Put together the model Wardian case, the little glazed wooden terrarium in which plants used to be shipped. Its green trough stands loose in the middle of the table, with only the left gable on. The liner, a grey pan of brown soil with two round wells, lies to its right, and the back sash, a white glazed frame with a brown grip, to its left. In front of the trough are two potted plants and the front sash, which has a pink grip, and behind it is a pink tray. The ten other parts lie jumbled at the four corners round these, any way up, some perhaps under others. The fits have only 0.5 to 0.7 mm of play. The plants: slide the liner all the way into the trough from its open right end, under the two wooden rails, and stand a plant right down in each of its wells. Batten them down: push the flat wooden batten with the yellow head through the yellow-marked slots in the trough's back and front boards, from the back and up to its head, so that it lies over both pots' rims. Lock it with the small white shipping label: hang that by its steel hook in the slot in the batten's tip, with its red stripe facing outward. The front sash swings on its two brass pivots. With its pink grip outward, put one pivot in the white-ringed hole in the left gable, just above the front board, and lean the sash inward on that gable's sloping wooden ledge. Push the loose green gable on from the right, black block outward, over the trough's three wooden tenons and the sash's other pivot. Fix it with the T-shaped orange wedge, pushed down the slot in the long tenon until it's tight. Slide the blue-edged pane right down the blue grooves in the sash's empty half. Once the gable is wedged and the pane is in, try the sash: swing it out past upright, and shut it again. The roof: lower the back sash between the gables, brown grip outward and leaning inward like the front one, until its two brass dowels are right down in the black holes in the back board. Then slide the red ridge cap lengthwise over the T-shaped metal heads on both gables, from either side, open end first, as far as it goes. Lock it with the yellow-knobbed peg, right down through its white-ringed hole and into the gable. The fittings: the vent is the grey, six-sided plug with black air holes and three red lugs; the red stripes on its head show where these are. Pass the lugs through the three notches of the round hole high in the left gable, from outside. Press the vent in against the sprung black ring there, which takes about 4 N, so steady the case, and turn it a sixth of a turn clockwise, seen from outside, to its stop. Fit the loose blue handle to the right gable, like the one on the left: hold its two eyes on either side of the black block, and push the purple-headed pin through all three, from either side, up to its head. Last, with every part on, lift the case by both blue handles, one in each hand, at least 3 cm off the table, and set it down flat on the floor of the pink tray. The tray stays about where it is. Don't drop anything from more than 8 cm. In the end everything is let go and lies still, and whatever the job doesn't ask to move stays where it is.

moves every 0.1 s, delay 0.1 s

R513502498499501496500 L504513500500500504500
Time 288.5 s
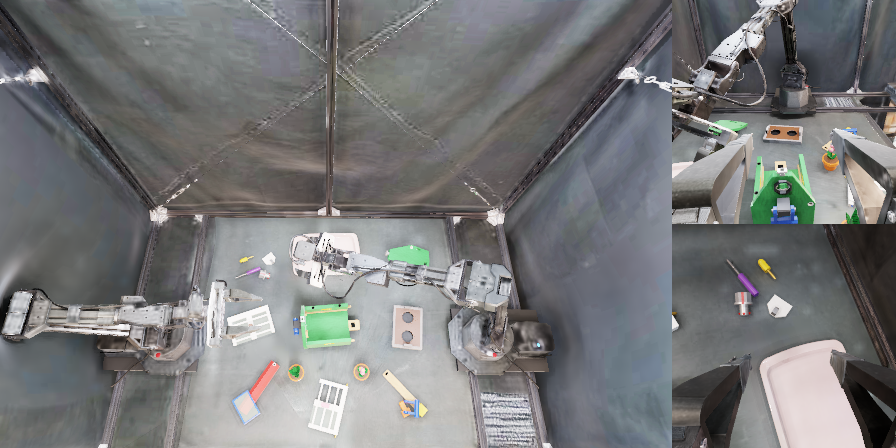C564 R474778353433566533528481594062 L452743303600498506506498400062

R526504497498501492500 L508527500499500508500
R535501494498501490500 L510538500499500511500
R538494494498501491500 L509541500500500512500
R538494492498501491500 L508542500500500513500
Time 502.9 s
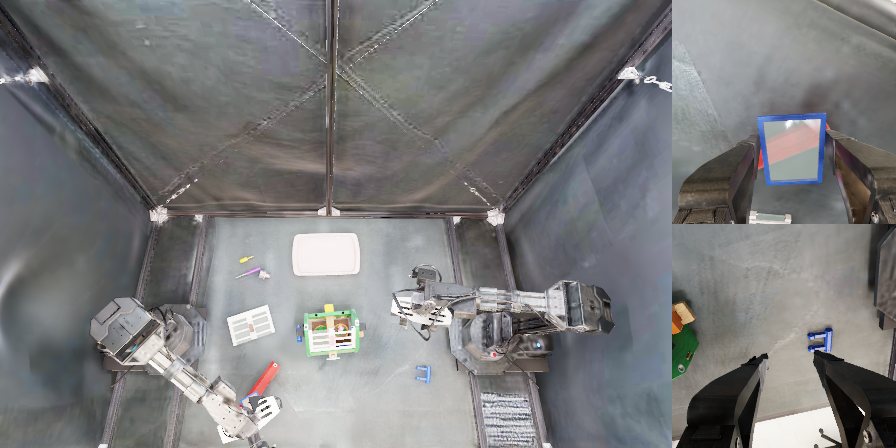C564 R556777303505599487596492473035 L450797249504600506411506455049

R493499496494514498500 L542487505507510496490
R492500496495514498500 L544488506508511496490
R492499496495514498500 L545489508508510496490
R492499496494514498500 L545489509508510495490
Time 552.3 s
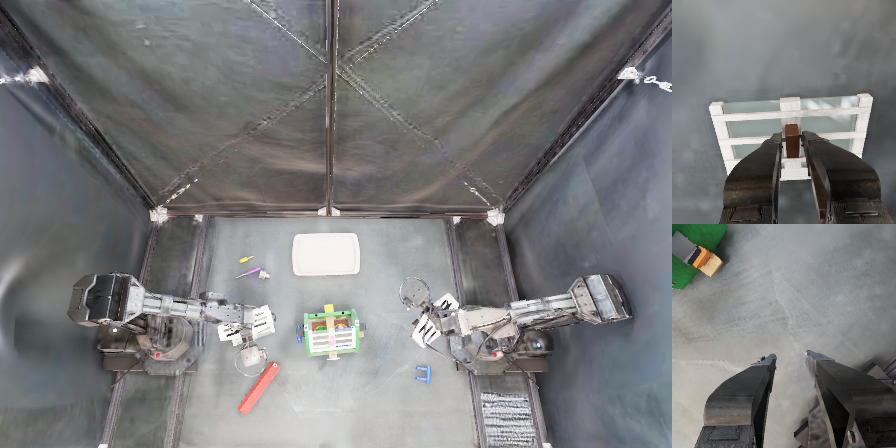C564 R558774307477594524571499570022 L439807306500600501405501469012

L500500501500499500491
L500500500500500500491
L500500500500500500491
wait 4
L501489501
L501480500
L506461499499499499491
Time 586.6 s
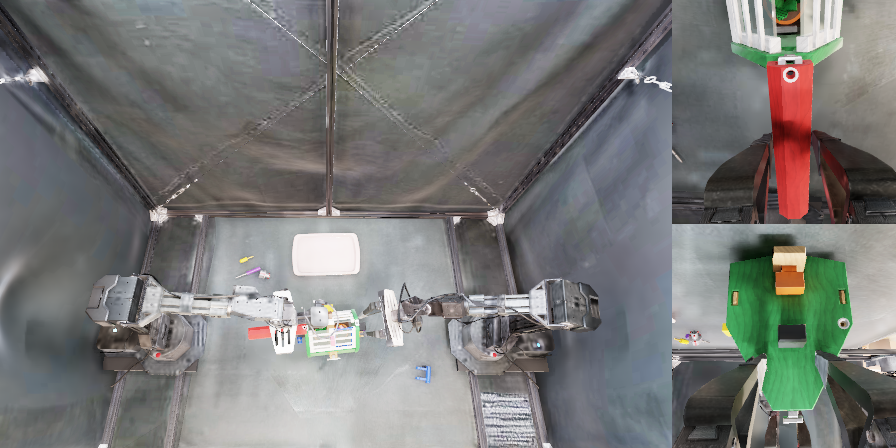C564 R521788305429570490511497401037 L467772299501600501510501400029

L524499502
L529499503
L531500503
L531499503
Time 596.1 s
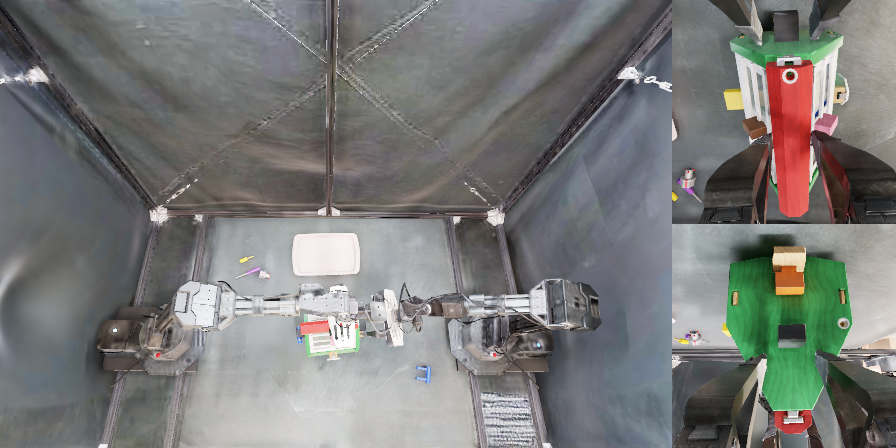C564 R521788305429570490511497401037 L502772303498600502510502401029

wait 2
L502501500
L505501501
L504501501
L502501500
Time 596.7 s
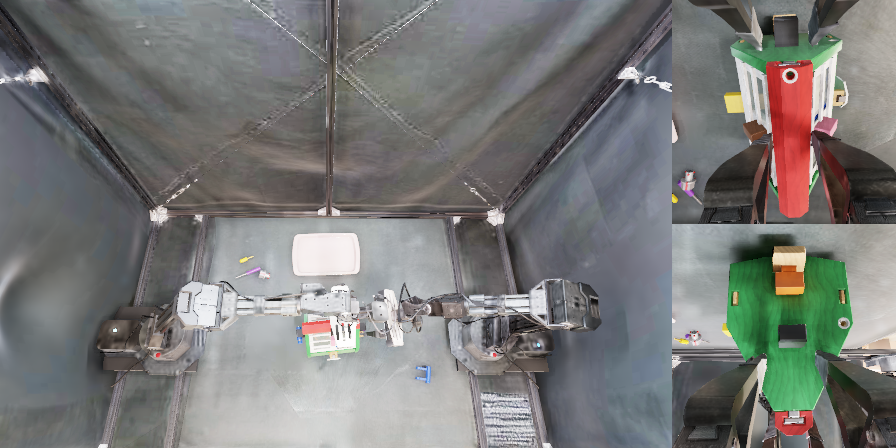C564 R521788305429570490511497401037 L503772303499600501510501400029

L501501501
L501501501
L501501501
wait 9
L501500500
L500500499
L500500499500499499514
L500500500500499500511
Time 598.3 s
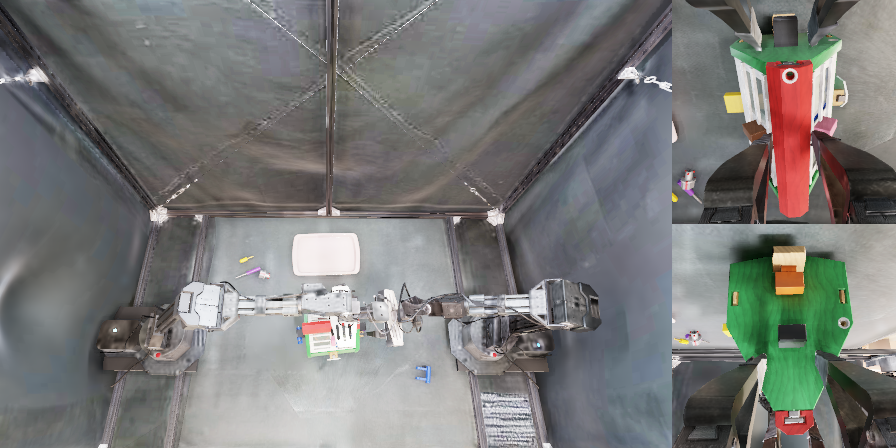C564 R521788305429570490511497401037 L503772303498600501510501400030

L500501499500500500509
L497500500
L497501499
L497501499
R510498501 L497490500
R520496502 L497481499
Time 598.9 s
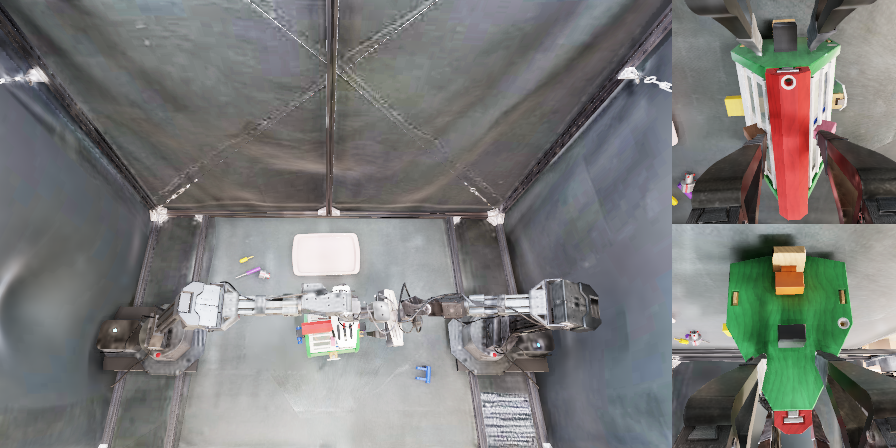C564 R521788305429570490511497401037 L503771303499600501510501400039

R531490503500500501500 L498478507499500500500
R538487504499500501500 L498481514498500499500
R533489505 L497488516
R534491501502495498500 L495491524497501498500
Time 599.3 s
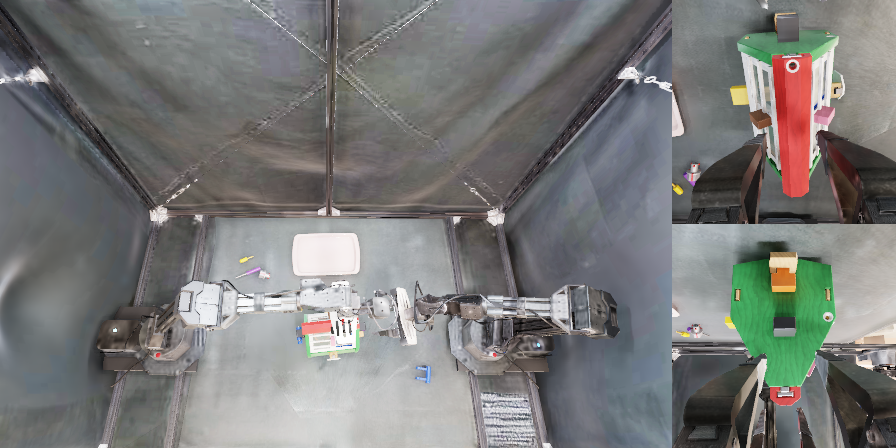C564 R530783305428568489513497401037 L502766305498600500510500400039

R537491497504491496500 L493492528496502497500
R534492497504491496500 L492492526496501496500
R526496497506490494500 L489496530495501496500
R519498496507488493500 L485498533494502495500
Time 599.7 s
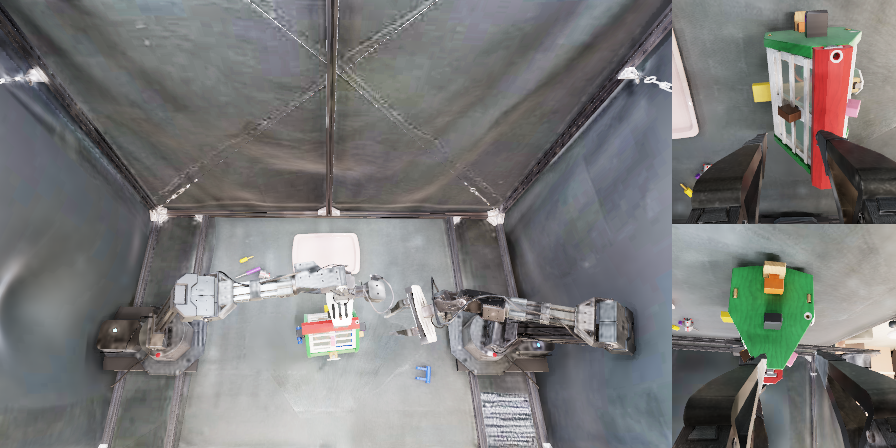C564 R541778303432571484525502403037 L500765315501600495508495400039

R513498496506489494500 L485499531495501495500
R508496498506490495500 L483500533496500495500
R506496499507490495500 L480502532495500494500
R505495499507489495500 L479503534495501493500
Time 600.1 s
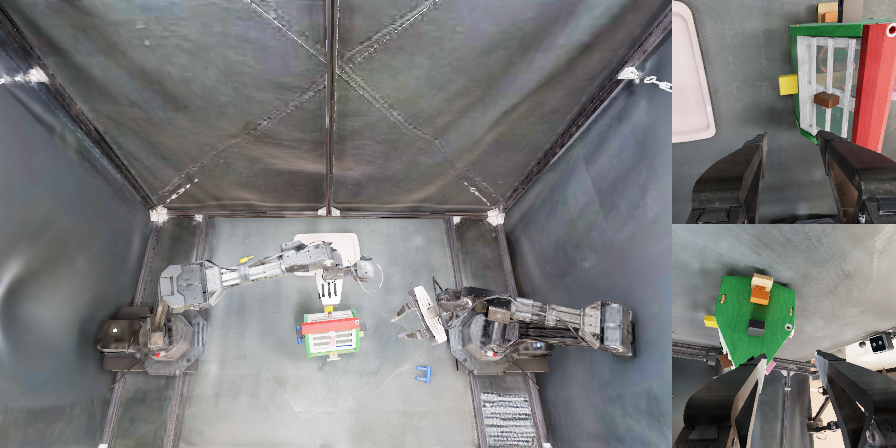C564 R545777302439577481538507408037 L494766326507599489506489401039

R503497499505492497500 L484502526496500495500
R502498498505491497500 L482504524497499495495
R503498498506490496500 L478506524497500494495
R504498498506488495500 L475506528496500492500
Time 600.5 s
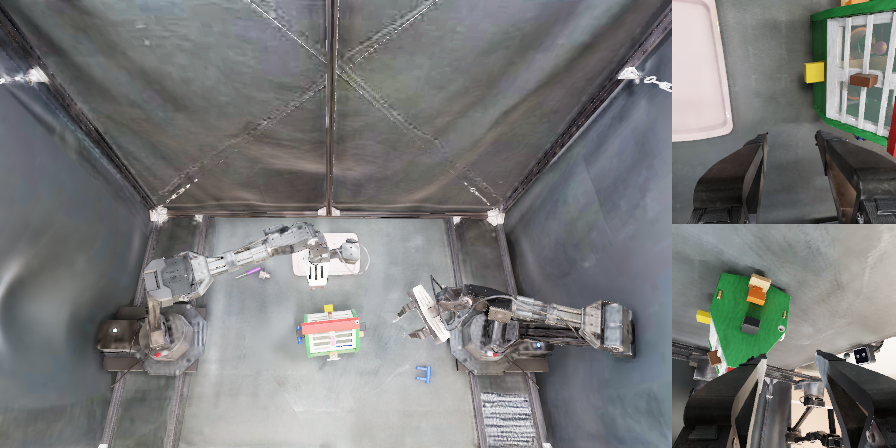C564 R547776301443580480547512412037 L488767335513598486505485401036

R503499498504491496500 L481504523497498494500
R502499499505491496500 L479506522498497493500
R503499499506490495500 L476508520498499492500
R504499499506488495500 L472509523498498491500
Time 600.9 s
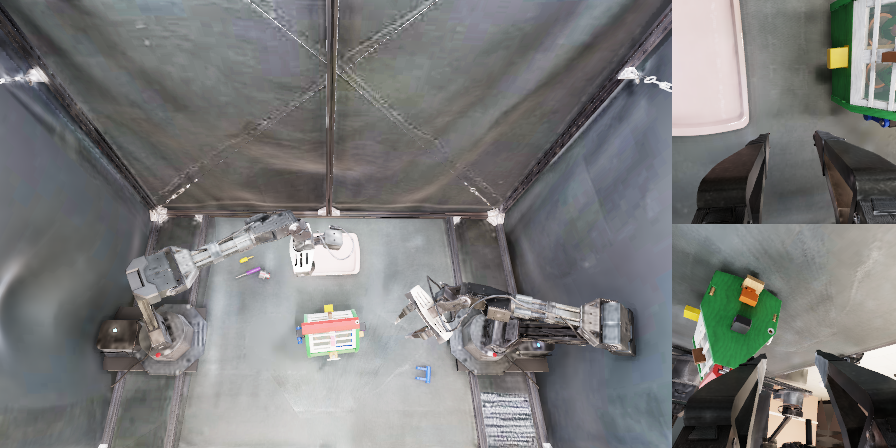C564 R548775301450584479559515421037 L479770344522596483505481402035

R503499500505492496500 L478507520499497494500
R503499501505492496500 L477509517499496494500
R504499500505490495500 L474511516500497493500
R505499500506488494500 L469513519500496491500
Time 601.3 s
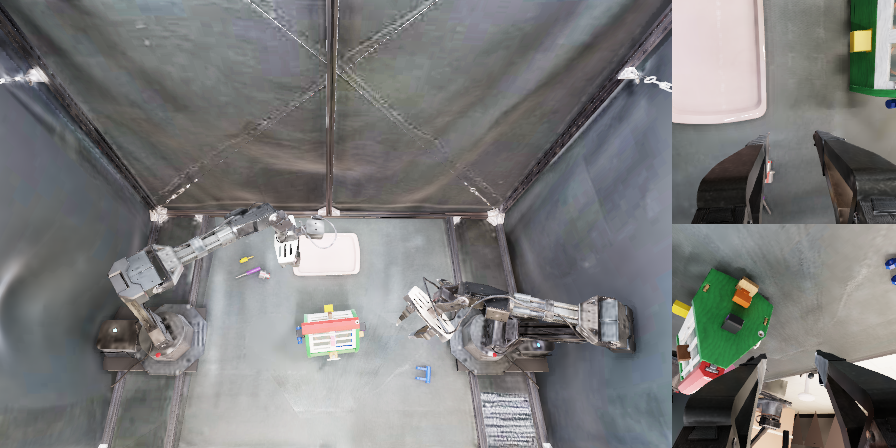C564 R549774300457588479568517429037 L470773351530594484506481402035

R503500500505491496500 L476510516500496494500
R503500501505491496500 L475511513501495494495
R503500502505490495500 L471515511502495494495
R504499502506488494500 L466517514502494493500
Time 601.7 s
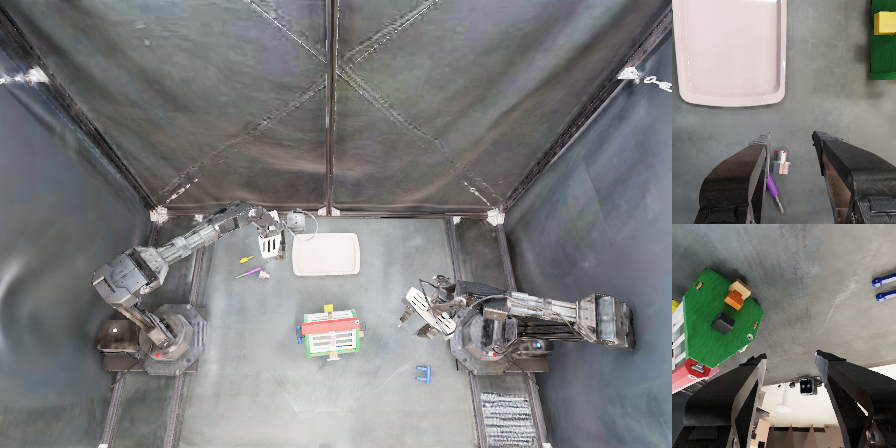C564 R551774301464591480577517439037 L460776356539591488510483402031

R503499501505491496500 L474513513501495495500
R504500502505492496500 L474514509502494495500
R504500503505490495500 L471517506503494495500
R505500503506489494500 L465520508504492495500
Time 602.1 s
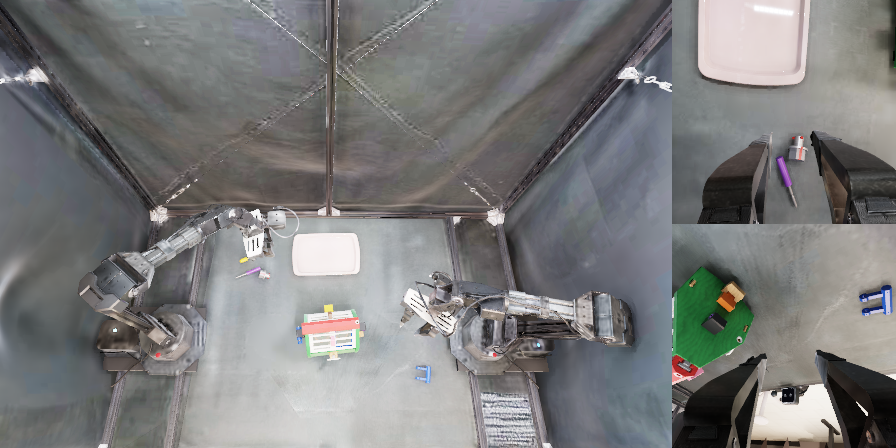C564 R552773301470594482584517449037 L449781360546589495515486402030

R503500502504492496500 L473516507502493496500
R503500503504492496500 L474517504502493497500
R503500504505491495500 L470520502503493498500
R505500504505490494500 L464523503504491498500
